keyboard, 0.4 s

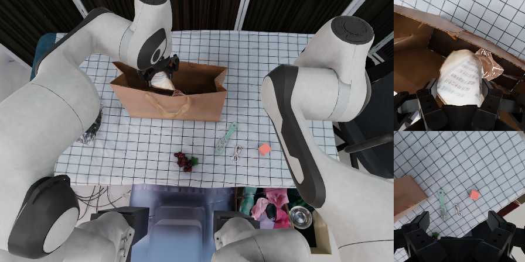R 256 667 266, 0 100 0, 78 0 -63, 85. L -130 754 387, -10 99 -11, 91 13 40, 64. Camera 1026, 0 97 26, 100 0 0

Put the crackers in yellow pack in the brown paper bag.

R> x1 L> a30 f76 w5 i2 x10
